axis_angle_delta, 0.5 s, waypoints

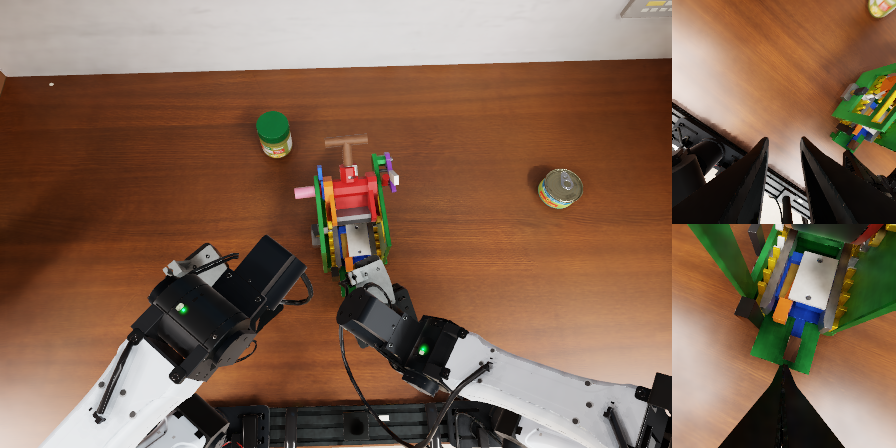R 208 -21 56, 53 22 -82, 38 -92 0, 0. L 174 169 183, 27 14 -95, 64 -76 7, 31. Camera 67 31 785, 36 0 -93, -2 -100 -1

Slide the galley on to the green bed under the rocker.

right position: 1.8 0.1 0.0; rotation: 0.19 -0.96 -0.21 0.2
left position: 0.0 0.0 0.0; rotation: 0.85 -0.51 0.08 0.1; gripper: 3.2
